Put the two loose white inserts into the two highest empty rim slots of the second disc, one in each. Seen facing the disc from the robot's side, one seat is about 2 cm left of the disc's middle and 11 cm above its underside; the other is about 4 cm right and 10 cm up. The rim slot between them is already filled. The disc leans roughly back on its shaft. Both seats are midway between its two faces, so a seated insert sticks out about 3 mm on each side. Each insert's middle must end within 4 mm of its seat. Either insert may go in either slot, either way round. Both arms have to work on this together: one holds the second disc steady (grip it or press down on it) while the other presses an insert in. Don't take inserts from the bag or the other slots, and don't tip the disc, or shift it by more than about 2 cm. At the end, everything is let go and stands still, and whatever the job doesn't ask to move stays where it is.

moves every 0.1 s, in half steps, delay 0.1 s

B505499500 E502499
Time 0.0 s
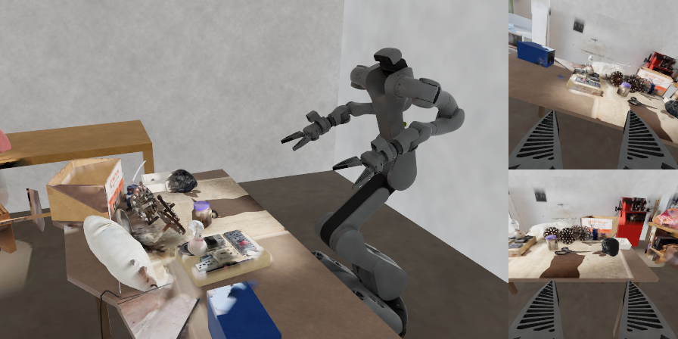C520 R539665789415539464461500592119e696619831 L587662667414537463452471583119e731618745 E500533

B510499500
B515498500
B519497500
B521496500
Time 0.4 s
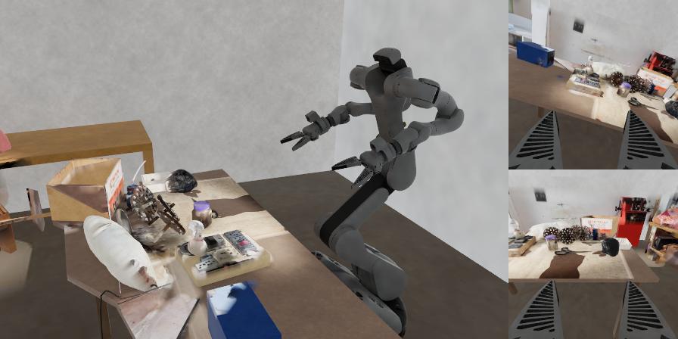C520 R538665789415539464461500592119e694619830 L585662667414536463452471583119e730618744 E500533

B521496500
B521495500
B521495500
B522495500
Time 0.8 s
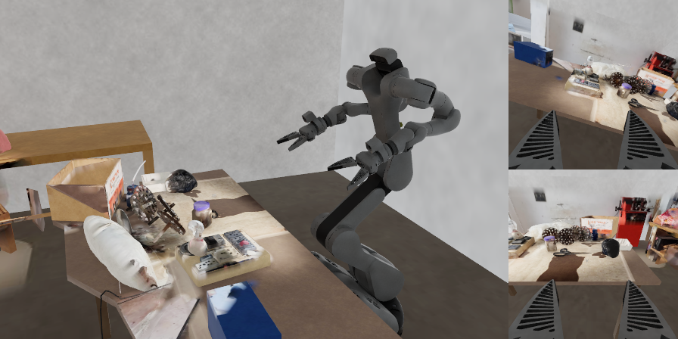C520 R533665788415539464461500592119e690619829 L581662665414537464452471583119e725618743 E500533

B522495500
B522495500
B522495500
B522495500
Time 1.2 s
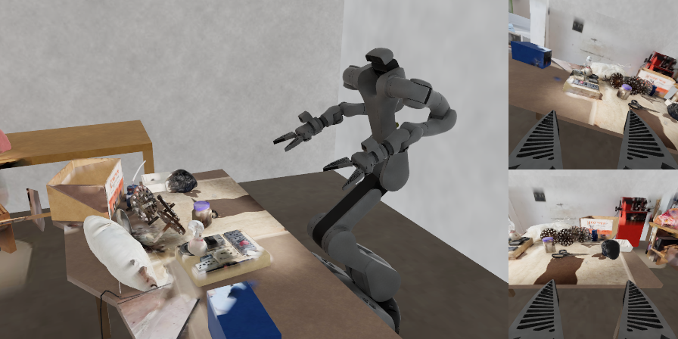C520 R528665786415539464461500592119e685619828 L576662664414537464452471583119e720618742 E500533

B522495500
B522495500
B522495500
B522495500
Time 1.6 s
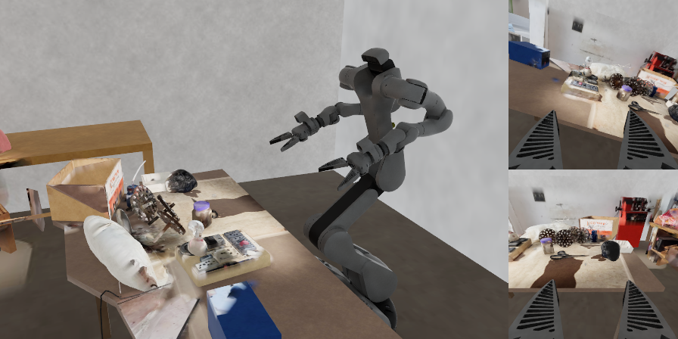C520 R523665785415539464461500592119e680619827 L571662663414537464452471583119e715618741 E500533

B521495500
B521495500
B521495500
B522495500
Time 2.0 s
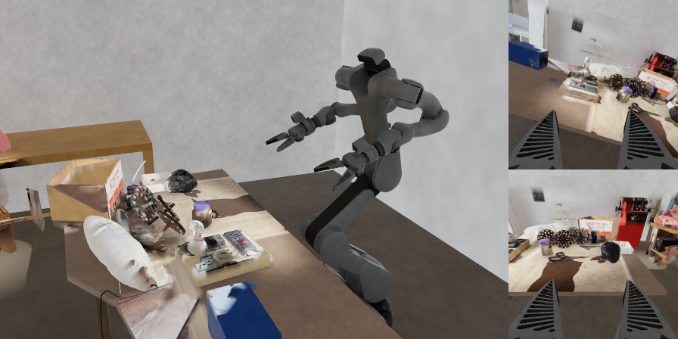C520 R519665784415539464461500592119e676619826 L567662662414537464452471583119e711618740 E500533

B522495500
B522495500
B522495500
B522495500
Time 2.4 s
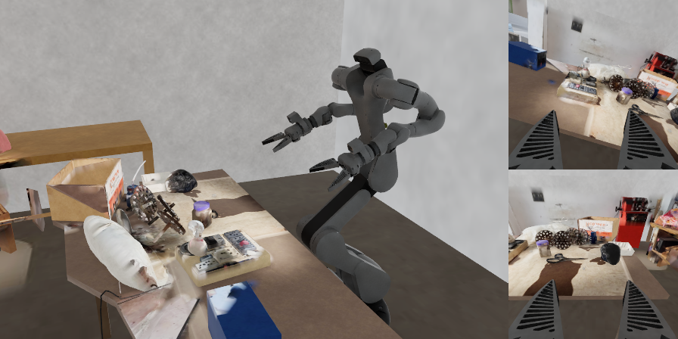C520 R514665783415539464461500592119e671619825 L562662661414537464452471583119e706618739 E500533

B522495500
B522495500
B522495500
B522495500
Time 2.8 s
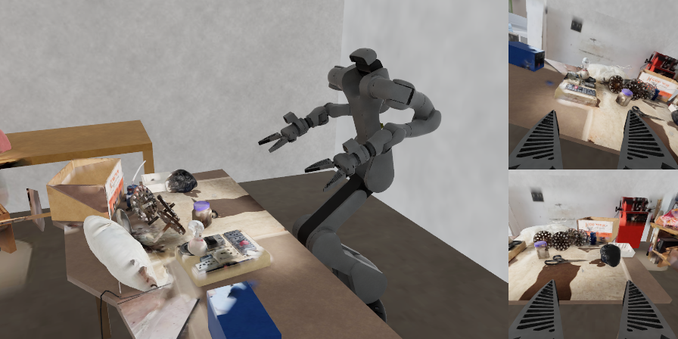C520 R510665782415539464461500592119e666619824 L557662660414537464452471583119e701618738 E500533

B521495500
B521495500
B521495500
B522495500
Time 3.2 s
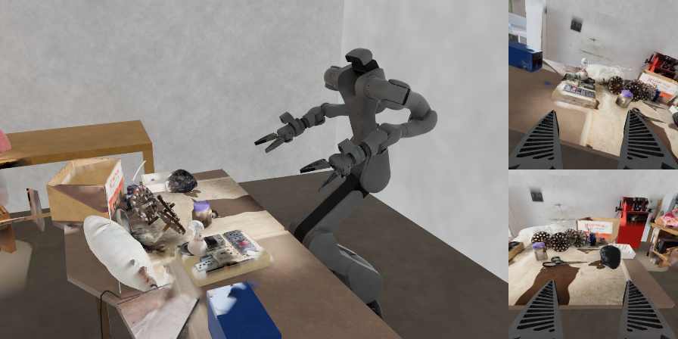C520 R505665781415539464461500592119e661619823 L552662659414537464452471583119e697618737 E500533

B522495500
B522495500
B522495500
B522495500
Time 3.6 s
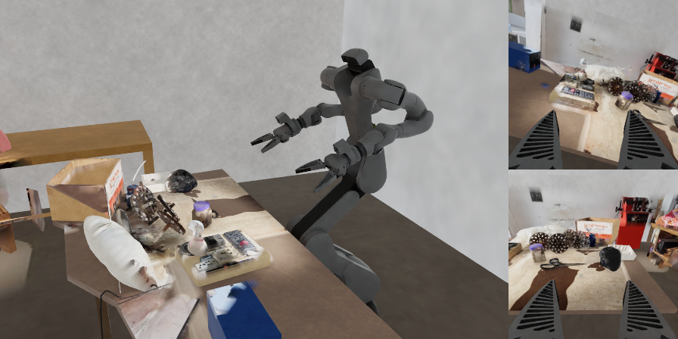C520 R500665780415539464461500592119e657619822 L548662658414537464452471583119e692618736 E500533

B522495500
B522495500
B522495500
B522495500
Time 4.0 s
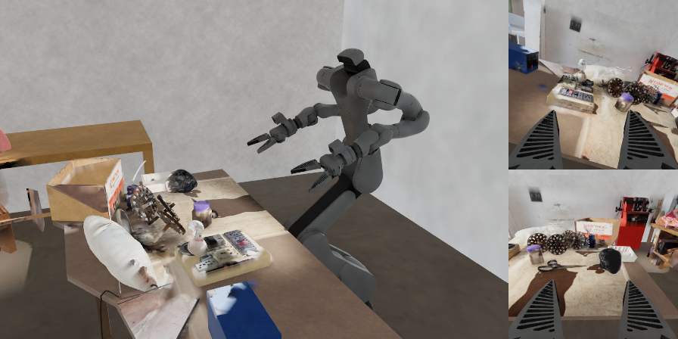C520 R495665779415539464461500592119e652619821 L543662657414537464452471583119e687618735 E500533

B522495500
B521495500
B521495500
B521495500
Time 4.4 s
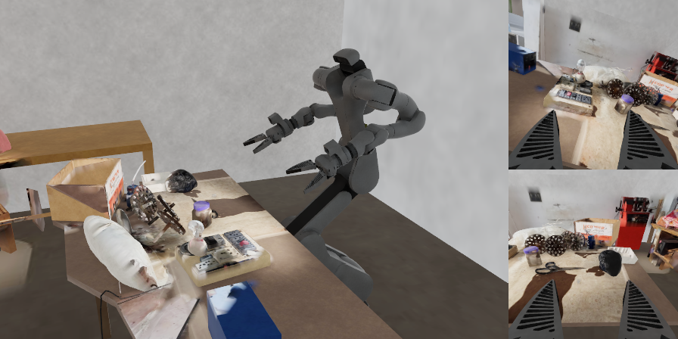C520 R490665778415539464461500592119e647619820 L538662656414537464452471583119e682618734 E500533

B522495500
B522495500
B522495500
B522495500
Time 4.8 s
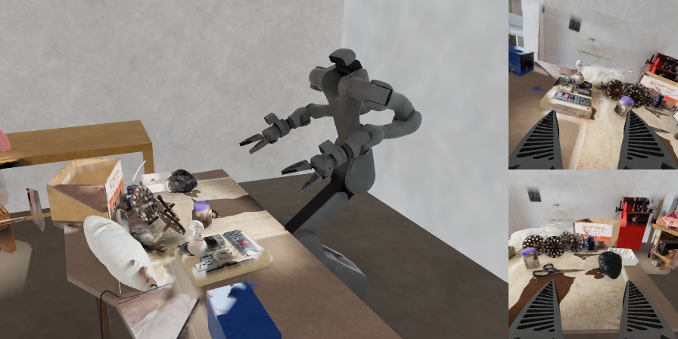C520 R485665777415539464461500592119e642619819 L533662655414537464452471583119e677618732 E500533

B522495500
B522495500
B522494500
B522494500
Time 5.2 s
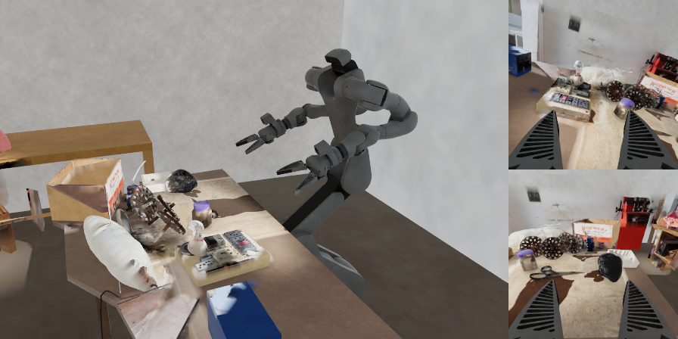C520 R481665776415539464461500592119e637619818 L528662654414537464452471583119e673618731 E500533

B522494500
B522495500
B521495500
B521495500
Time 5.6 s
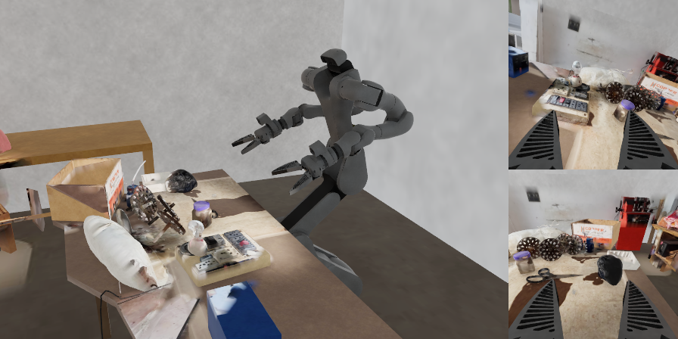C520 R476665775415539464461500592119e633619817 L523662653414537464452471583119e668618731 E500533

B521495500
B522495500
B522495500
B522495500
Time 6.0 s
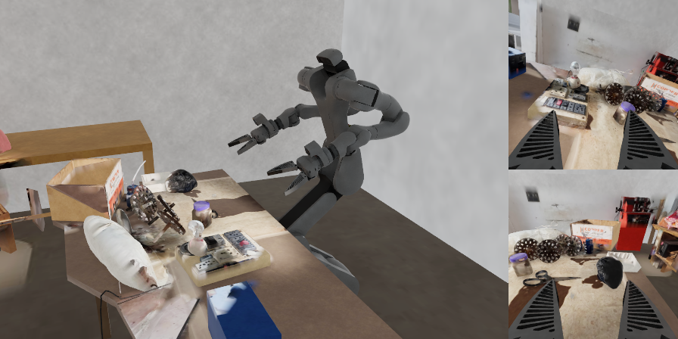C520 R471665774415539464461500592119e628619816 L519662652414537464452471583119e663618730 E500533

B522495500
B522495500
B522495500
B522495500
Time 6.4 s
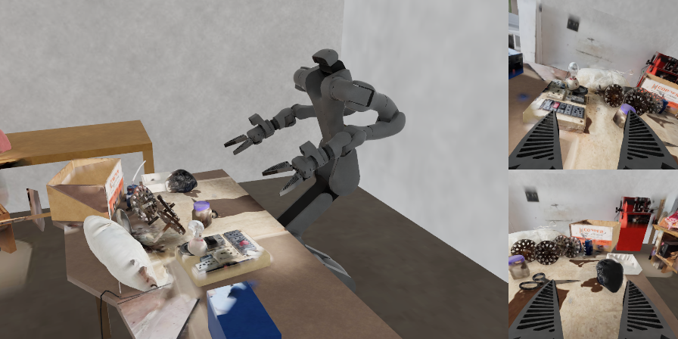C520 R466665773415539464461500592119e622619815 L513662651414537464452471583119e658618728 E500533

B522495500
B522495500
B521495500
B521495500
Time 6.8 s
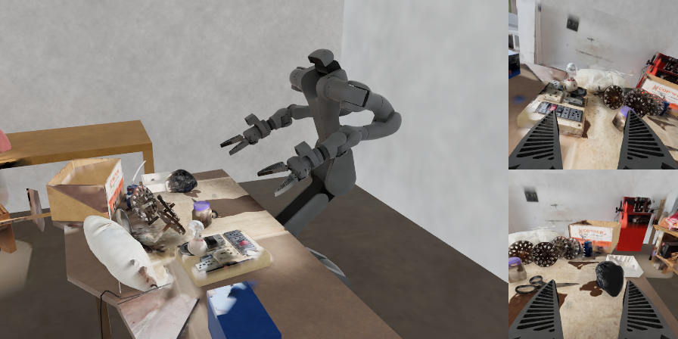C520 R462665772415539464461500592119e618619814 L509662650414537464452471583119e653618727 E500533

B521495500
B517496500
B512496500
B507497500
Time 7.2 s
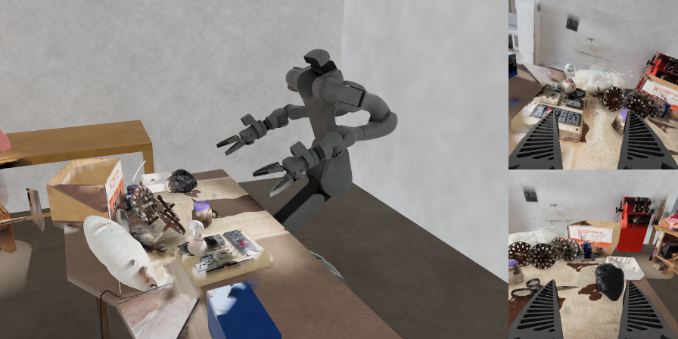C520 R457665771415539464461500592119e614619813 L505662649414537464452471583119e649618727 E500533

hold
hold
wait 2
L479518498497500497485
L455538495497502492485
